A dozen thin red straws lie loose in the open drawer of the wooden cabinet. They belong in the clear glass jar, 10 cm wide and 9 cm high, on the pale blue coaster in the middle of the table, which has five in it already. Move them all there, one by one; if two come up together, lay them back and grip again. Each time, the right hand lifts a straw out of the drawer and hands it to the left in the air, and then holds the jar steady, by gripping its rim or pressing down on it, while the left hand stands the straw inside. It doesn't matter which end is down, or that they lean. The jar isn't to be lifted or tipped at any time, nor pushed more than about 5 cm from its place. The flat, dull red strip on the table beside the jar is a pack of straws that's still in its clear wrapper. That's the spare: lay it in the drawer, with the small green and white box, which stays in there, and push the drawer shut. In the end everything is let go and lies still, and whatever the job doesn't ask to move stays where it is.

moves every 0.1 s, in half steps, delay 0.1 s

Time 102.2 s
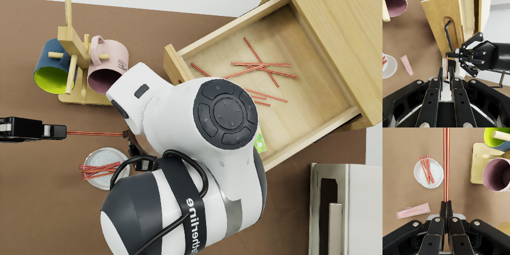C583 R485674262466594500499500600003e547620149 L460659262587550501550413500008e367617147

hold
hold
hold
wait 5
R500500502500502500520
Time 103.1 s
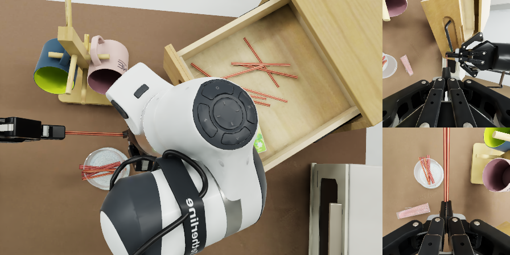C583 R485674262466594500499500600003e547620149 L460658262587550501550413501002e367617147

R500500502500502500520
R500500502500502500520
R500500500500500500508
hold
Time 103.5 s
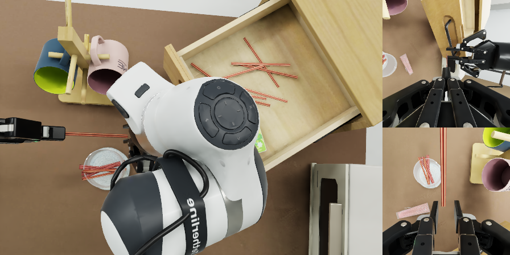C583 R485673263466594500499500600023e547620149 L460659261587550500550413501002e367617147

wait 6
R498514496 L480514498502500506497
R495528492 L459528495503500512497
R493548485 L447552484501500518497
R492566477 L442572473502500522497
R494564474 L449572464500500520497
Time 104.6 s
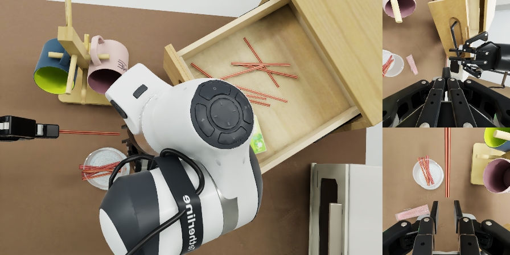C583 R484677262465594500499500600023e547620149 L456662262584554501554416501002e367617147

R495572466 L458576455502502522497
R497576458 L466580451504500522497
R496578454 L470582452506500524497
R496582448 L474586452508500523497
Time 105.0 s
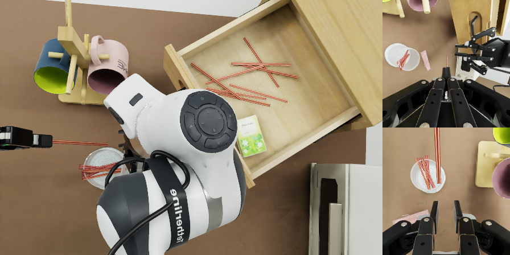C583 R482689261465594499500501600023e547620148 L451674258579562498562421503002e366616146

R496584446 L480588451508500523497
R498582444 L484586451508500523497
R497584442 L484582453510500523497
R497584442 L484576455510500523497
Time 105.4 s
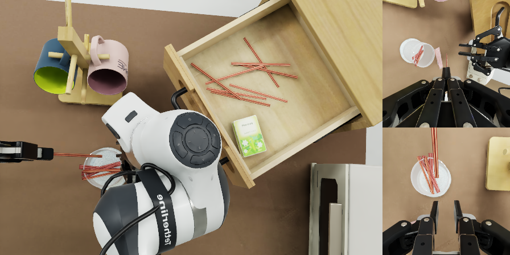C583 R479703255465594499500501600023e546619146 L448688253571570498570429503002e367615143

R498580444 L485570459510498521497
R500552454 L485548469507498515497
R503544462 L486536473507498511497
R506538469 L486528477507498511497
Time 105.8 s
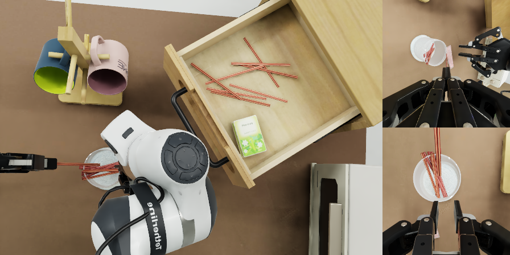C583 R477714251465594499500502600023e545619145 L448696249566575498575434502002e367615141

R506538471 L488526479507498511497
R504536474 L490524479507498511497
R502530476 L492520481507498509497
R502526480 L495514484507498507497
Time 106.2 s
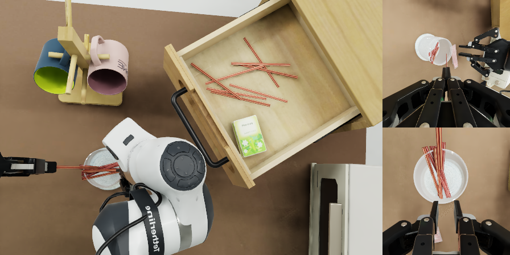C583 R478720249465594499501501600023e545619145 L447699248564577498577436501002e367615141

R501522484 L495508486506496506497
R501520486 L493506489506496506497
R501520488 L493504489504496506497
R499522490 L495502488504498506497
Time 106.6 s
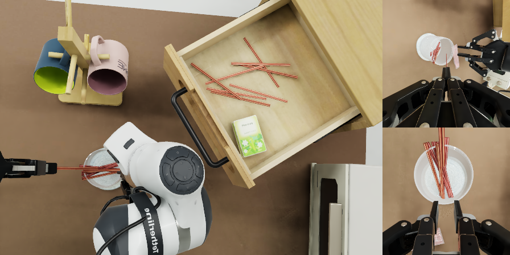C583 R478723248466594500501501600023e545619145 L446700247563577499577437501002e367614140

R499520490 L495502490504498506497
R497516492 L495502490504498504497
R497510492 L495500492
R497504492 L496500494
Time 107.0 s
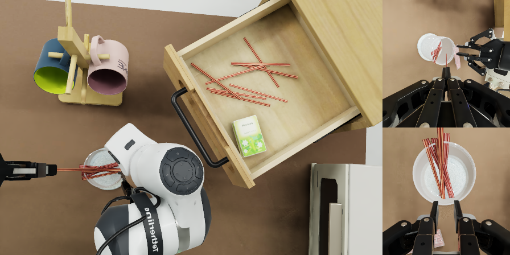C583 R478725247466594500501501600023e545619146 L446700246562579500579438501002e367614139

R499502492
R499502492
R499502492 L500502504
R501500492 L500502504
